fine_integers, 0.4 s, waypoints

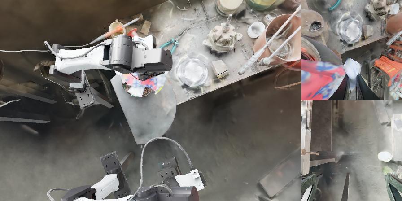R 274 -277 310, 50 -1 -87, -1 -100 1, 98. L 354 88 332, 49 -3 -87, 86 -13 49, 11. Camera 237 -91 1084, 5 12 -99, 92 -39 0
27393,-27663,31021,30237,-38,8049,9820,35417,8764,33175,20624,17982,5138,1129

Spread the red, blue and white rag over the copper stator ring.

27408,-27666,31046,30230,-43,8068,9820,35191,8752,32563,20731,18124,5035,0
